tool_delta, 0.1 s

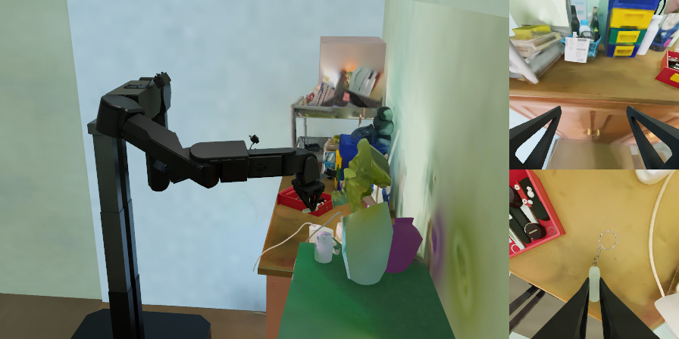R 182 684 1524, 17 98 10, 45 1 -89, 14. L 51 720 2008, 93 35 -8, -8 -2 -100, 99. Camera 761, 0 34 94, 100 0 0

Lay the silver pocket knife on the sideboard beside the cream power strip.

R479534502498498510486 L500500500
